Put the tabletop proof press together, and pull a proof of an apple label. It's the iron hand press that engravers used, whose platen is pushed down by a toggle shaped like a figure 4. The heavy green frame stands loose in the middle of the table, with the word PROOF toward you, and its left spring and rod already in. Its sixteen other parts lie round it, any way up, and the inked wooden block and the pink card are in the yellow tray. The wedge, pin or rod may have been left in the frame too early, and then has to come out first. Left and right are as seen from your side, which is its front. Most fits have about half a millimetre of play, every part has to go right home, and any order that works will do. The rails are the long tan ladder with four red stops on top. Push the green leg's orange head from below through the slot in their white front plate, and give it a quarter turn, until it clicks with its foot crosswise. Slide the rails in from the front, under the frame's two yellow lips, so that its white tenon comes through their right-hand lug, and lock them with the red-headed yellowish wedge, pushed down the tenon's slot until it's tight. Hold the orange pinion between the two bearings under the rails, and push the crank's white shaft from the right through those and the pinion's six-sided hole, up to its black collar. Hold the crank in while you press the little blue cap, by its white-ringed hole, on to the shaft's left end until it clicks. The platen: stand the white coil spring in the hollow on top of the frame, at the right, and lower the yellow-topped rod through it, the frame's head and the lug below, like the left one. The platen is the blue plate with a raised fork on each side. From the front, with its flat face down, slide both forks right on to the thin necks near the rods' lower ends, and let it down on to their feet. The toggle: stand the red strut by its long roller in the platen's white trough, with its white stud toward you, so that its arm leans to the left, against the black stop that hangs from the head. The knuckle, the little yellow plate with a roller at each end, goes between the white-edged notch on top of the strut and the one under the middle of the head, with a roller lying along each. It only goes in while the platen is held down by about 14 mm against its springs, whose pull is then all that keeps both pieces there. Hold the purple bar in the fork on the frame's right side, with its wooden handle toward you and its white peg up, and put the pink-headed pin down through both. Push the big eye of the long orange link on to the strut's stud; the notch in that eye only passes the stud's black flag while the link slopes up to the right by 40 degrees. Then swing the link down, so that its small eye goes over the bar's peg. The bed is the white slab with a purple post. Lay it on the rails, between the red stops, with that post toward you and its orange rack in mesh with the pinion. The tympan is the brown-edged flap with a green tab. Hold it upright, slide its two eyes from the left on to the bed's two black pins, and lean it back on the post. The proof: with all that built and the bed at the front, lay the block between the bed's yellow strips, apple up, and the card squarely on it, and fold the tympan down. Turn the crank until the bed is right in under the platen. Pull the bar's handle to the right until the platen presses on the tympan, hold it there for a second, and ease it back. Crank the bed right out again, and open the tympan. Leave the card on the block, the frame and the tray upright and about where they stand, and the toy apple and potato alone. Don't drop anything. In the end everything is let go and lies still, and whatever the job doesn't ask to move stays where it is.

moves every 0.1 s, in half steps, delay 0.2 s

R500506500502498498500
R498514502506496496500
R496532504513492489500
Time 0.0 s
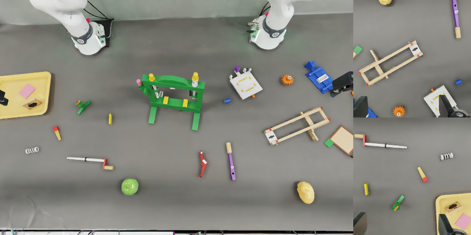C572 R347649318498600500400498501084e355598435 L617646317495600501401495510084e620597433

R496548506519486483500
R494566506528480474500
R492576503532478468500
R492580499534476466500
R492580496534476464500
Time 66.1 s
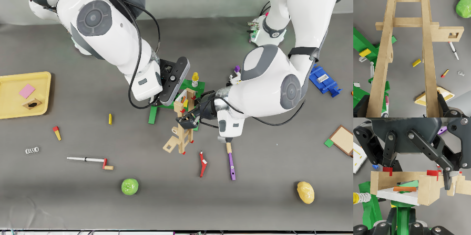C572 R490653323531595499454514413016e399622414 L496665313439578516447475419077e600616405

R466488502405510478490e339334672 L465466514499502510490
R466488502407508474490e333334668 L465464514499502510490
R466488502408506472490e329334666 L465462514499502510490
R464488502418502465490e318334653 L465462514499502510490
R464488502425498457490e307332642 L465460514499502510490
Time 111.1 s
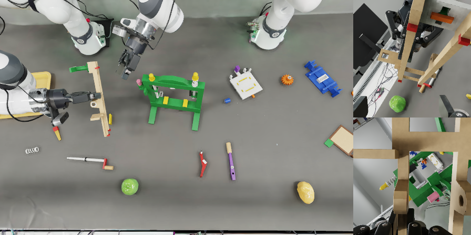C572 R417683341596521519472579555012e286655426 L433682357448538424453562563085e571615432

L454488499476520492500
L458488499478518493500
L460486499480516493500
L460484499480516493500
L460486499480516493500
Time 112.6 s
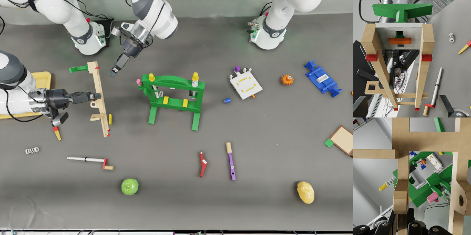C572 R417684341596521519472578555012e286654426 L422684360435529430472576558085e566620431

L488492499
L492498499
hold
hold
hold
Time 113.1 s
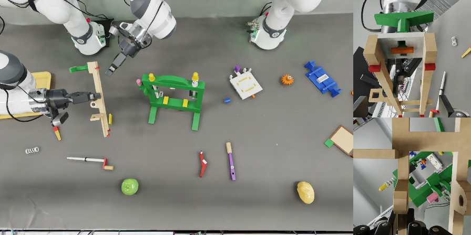C572 R417684341596521519472578555012e286654426 L420682359434527430473579556085e565621431

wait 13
L496500494
L489502489
L473508476504500500500
L462512468
L460518467
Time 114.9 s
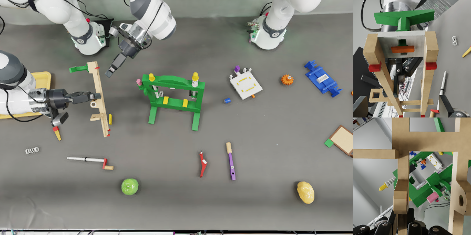C572 R417684341596521519472578555012e286654426 L420682358434527430473579555085e564622430

L458524467506498502500
L458526471506498502500
L459524475506498502500
L463520478506498502500
L467518480
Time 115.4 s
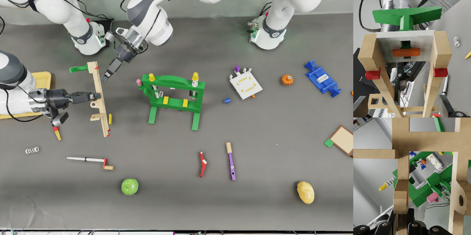C572 R417684341596521519472578555012e286654426 L415683353433527430473579556085e562627427

L471516482
L473516484
L475514486
L477514487
L481514489
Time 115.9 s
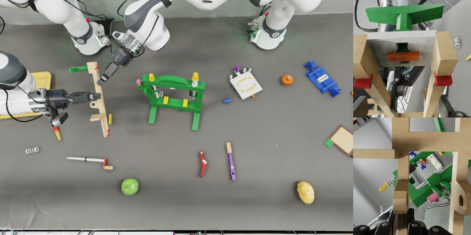C572 R417684341596521518472578555012e286654426 L412684350433527431473578556085e559632425

L485514491
L486512493
L488512495
L490512497
L490512497
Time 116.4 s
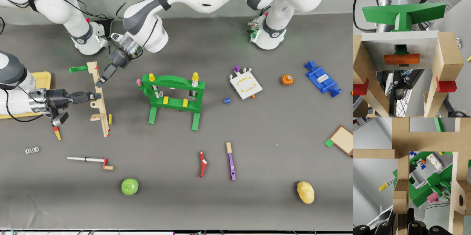C572 R417684341596521519472578555012e286654426 L410685349433526431473578556085e558635424

L492510497
L494510498
L496506500
hold
hold
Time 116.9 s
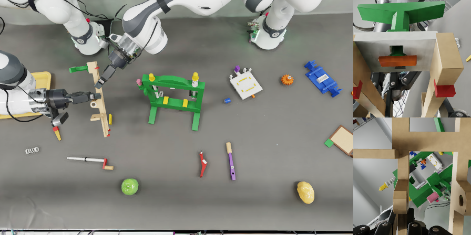C572 R417684341596521519472578555012e286654426 L409686349433528431472577557085e557636424

L502496502
hold
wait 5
L502498500500500500460
L502498500500500500460
L502498500500500500460
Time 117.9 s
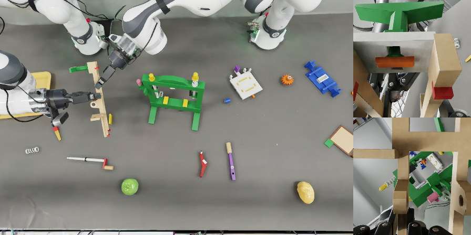C572 R417684341596521519472578555012e286654426 L409686349433528431472577558084e557637423

L502500502500500500460
L502500502500500500460
L502500502500500500460
hold
hold
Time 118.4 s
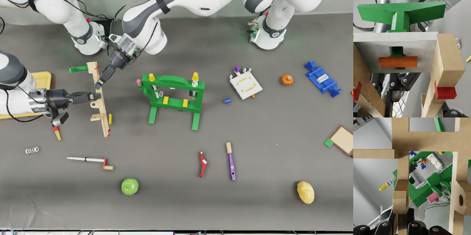C572 R417684341596521519472578556012e286654426 L409686348433528431472577558077e557637423

hold
hold
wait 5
R500500500500500500514
R500500500500500500513
R498500500500500500513
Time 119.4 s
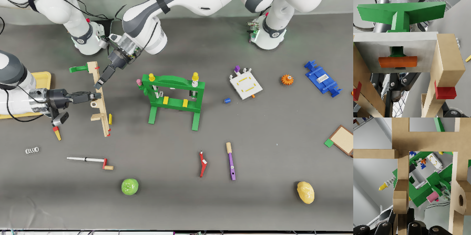C572 R417684341596521519472578556012e286654426 L409686349433528431472577558077e557637424

hold
R498504498 L498490498
R498504498 L498490498
R498504498 L498490498
R498504498 L498492498
R498504498 L498494498
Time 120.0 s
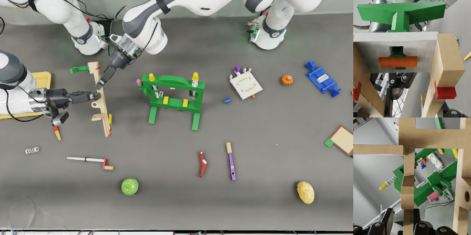C572 R417683341596521519472578555025e286654426 L409687349434528431473577558077e557637424

R498504498 L498496498
R498504498
R498504498
hold
hold
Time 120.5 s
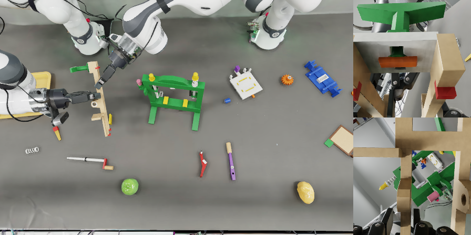C572 R417683341596521519472578556025e286654426 L409686349434528431472577558077e557636424

hold
hold
hold
hold
hold
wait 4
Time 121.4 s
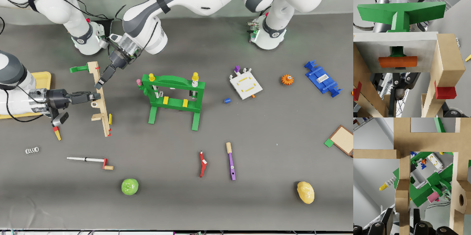C572 R417684341596521519472578556025e286654426 L409686349433528431472577558077e557636424

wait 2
R492498499 L499504510498500496490
R482496497 L501506522496502494490
R460492493 L503510550493504486490
R440488492 L507514577491506479490
R442488492 L511516573491504479490
R435486484 L518522591492506475490
R433484478496504504500 L524530604494508470490
R432482474494502508500 L529540618494510466490
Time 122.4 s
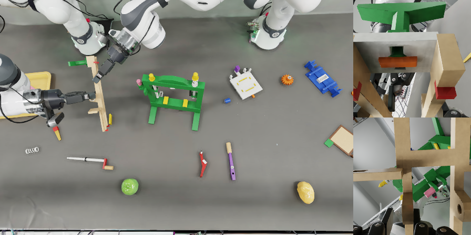C572 R411683341596521521471578556025e285654428 L407685355434526430476581554077e556635427

R444482472494504508500 L530542602500508470490
R500500500500500500500 L500500500500500500490
R500500500 L500500500
R518502501 L501502492
R518502501 L503506492
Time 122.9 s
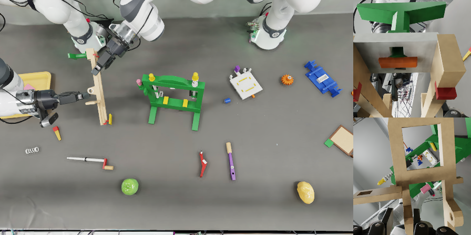C572 R406683341595521522470577556025e284654431 L407683361434525430479584550077e557632430

R518502501 L500508496
R514502501 L500508498
R510502501 L500508498
R508502503 L500506498
R506502504 L500506498
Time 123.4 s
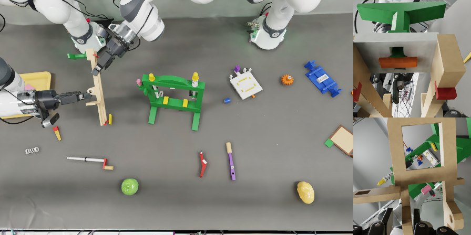C572 R407683341595521522470578556025e284654430 L407683360434525429478584550077e557632430

R504500504 L498502498
L498502500
hold
hold
hold
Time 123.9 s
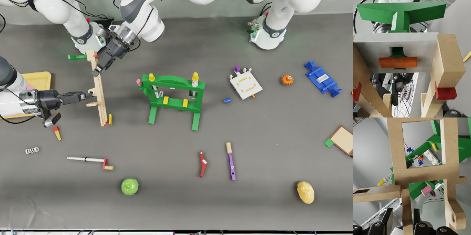C572 R409683342595521522471577556025e284655430 L407684360434525429478584550077e557632430

hold
hold
hold
hold
R486496499500500500534
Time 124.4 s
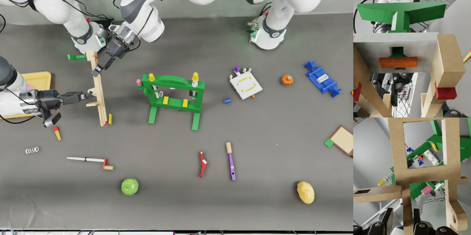C572 R409683342595521522471577556025e284655430 L407684360434525430478583551077e557633429

R476494496500500500534
R454490491500500500532
R437484488500500500520
R435482488500498500507
R441482488 L502496498
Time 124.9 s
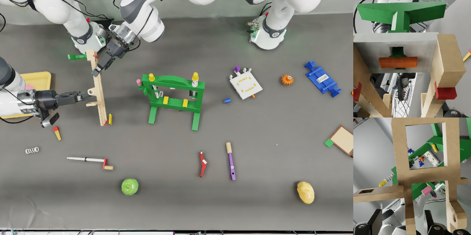C572 R406683341596520520471577557056e284655431 L407684361433526430478583551077e557633429

R466490492504498502500 L502496498
R490498495508498504500
R514512497517498509500 L503500510496502494490
R528522500525500512500 L505504522497502492490
R542534499535502516500 L509510551493504486490
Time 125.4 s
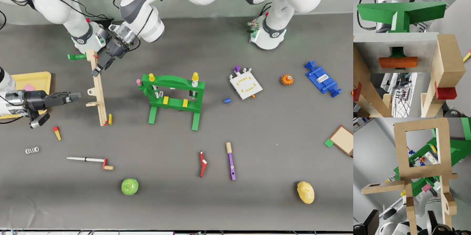C572 R398682339596520519472576559059e283655434 L407684360433525430478583551077e556633429

R552544497541504521500 L513516577493504480490
R544540495533504520500 L518514571493502482490
R540542495529504522500 L529512580493500480490
R536540496529504522500 L537510584491498477490
R536542496531504524500 L542512593492498473490
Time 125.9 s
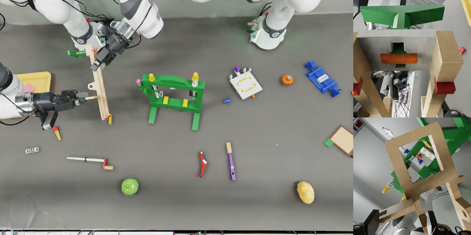C572 R405685340596520522470560574059e285654430 L405686369432528432488587548077e556631431

R526536498521502519500 L542508569493496480490
R528536496521504519500 L546510571493496478490
R530538496525504520500 L552514569492496475490
R532540496529506522500 L557520578492496471490
R526534496521502519500 L552516559493494478490
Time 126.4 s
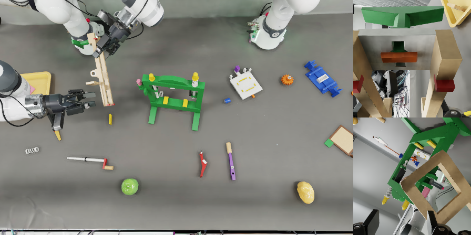C572 R411689340595523523469544584059e288650425 L406688384432532433501590543077e558627437

R528536496521502519500 L556516564492496475490
R528536494525504522500 L560516566490496473490
R533538492529506522500 L565520576490498469490
R535540492531506524500 L573522583488498465490
R537542490531504524500 L577522585488498463490
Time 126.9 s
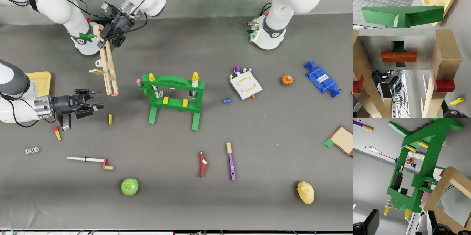C572 R417694341594525525469527591059e291647421 L410692397435537434515592537077e560622442

R537540490531504524500 L579522577486498465490
R537540486531504524500 L586524572486500463490
R537538484532506526500 L590528568486500461490
R531534482529504524500 L589526556486498465490
R533536482531504524500 L595528552486500463490
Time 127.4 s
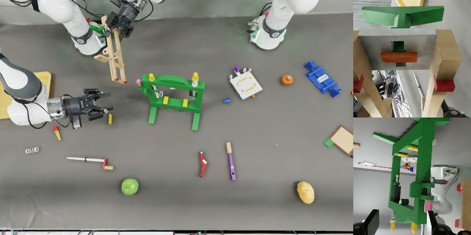C572 R424700342592527528470503595059e297644415 L417696414439544434535589528077e562618447

R535536480533506524500 L601530550484500461490
R531532480527504522500 L594526540488498463490
R535532480529504524500 L602530533486500461490
R537534480533506524500 L608534529487502459490
R531526480527504522500 L599528518488500465490
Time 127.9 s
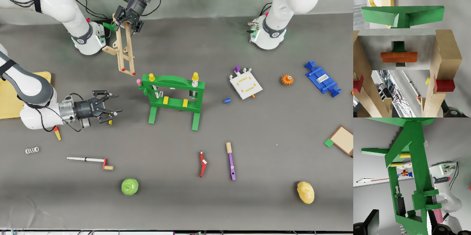C572 R432706342590529531474478594059e303642409 L426702426446551433554582518077e565614451

R533528480527504522500 L608532511488500463490
R535530480531506524500 L614536507486500461490
R529524482525504522500 L606530503488498465490
R531526482527504522500 L612534497488500463490
R535526482529504522500 L617538491488500461490
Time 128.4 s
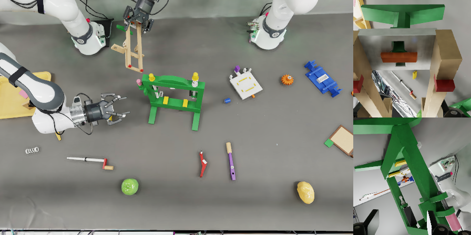C572 R439712342589530535481455587059e310642402 L437710431453557433571570509077e568612453

R531522482525504520500 L613532487488500463490
R533522482525504520500 L618536479490500463490
R533522482527504520500 L620538474490502463490
R531520482527504520500 L620536470490500463490
R533520482527502518500 L623538464492500463490
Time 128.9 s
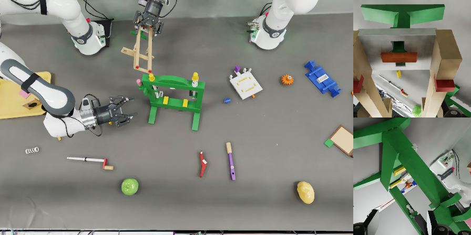C572 R446718342587531538489437577059e317643397 L450718432460561432584554500077e571610454

R533520482527502518500 L625540460492500463490
R535518482529502516500 L625540458494502464490
R537516482529502516500 L625540456494502464490
R537516482529502514500 L625540454496502464490
R539516482529504514500 L625540454498502464490
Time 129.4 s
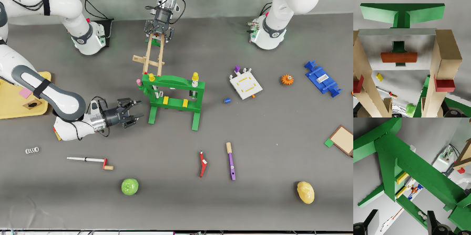C572 R452724342586532541499422562059e324644392 L464727426470565430593536493077e573608452

R529508482520502507500 L600526466500500474490
R529508484522502507500 L600526464500500474490
R531510482524502508500 L603526462500502472490
R535512482528502508500 L611532459500502470490
R531508482520502505500 L596522464502500476490
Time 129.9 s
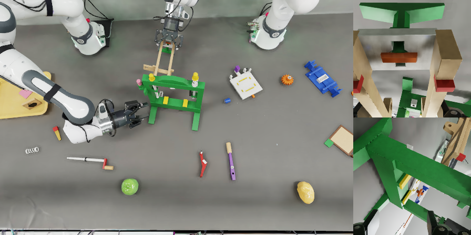C572 R458728342584532543509412547059e331646388 L477735420478568430597519487077e575607450

R535510482522502507500 L594520464501498478490
R533510482522502507500 L586514467501498480490
R531508482522502507500 L584512469499500482490
R531506482520500505500 L580510471499498484490
R523500481512500503500 L570504478499498488490
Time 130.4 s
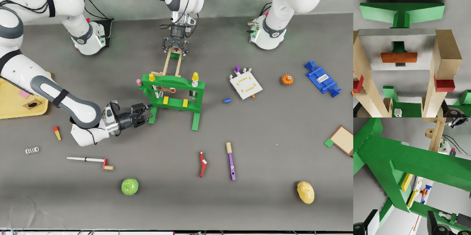C572 R463732342584530545516407532059e336650385 L486742415484571431598506483077e575607448

R523500481512500503500 L565502480501498488490
R521500481512500503500 L561502484501498490490
R521500483514500505500 L561502484501496490490
R521500483512500505500 L561502484499496492490
R521500483510500503500 L559502484499496492490
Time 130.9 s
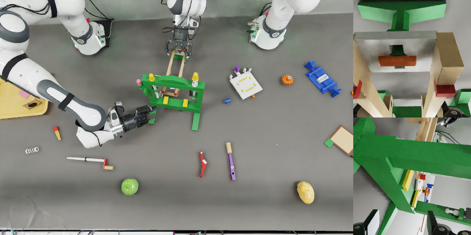C572 R467735342584528547520404521059e339653383 L490744412487571431598501482077e576607447

R521500483510498503500 L555500485501496492490
R521500483510498503500 L553498487500496494490
R517496483508498501500 L551496487500496494490
R513492483 L549496489498496494490
R509490485 L549494489498496496490
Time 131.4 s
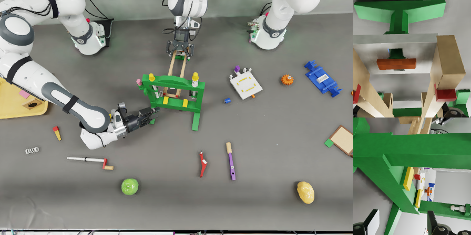C572 R469737342584527548524404513059e342655382 L492745412488572431598499481077e576607447

R505488484 L549494489498496496490
R505488484 L545494491498496496490
R505490486 L532494496
R505494490 L516494501
R502498496 L504496504
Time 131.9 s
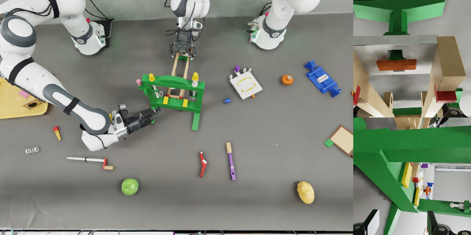C572 R470736340584525549523403511059e344656381 L497745410490571431598497482077e578605447

L496498506
R498500502 L492500503
R496500504 L492502503
R496500502 L492502501
R496500502 L492502499
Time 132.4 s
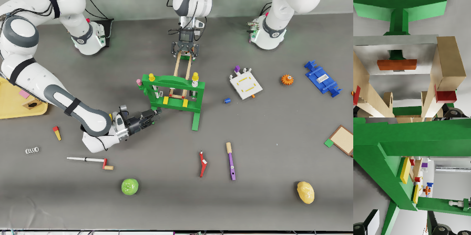C572 R471736339583526549523403512059e345656381 L499744410490572431598497483077e579604448

R496498504 L494502498
R498498504 L494502496
R498498504 L496502498
R498498504 L498504498
R498498504 L498504500
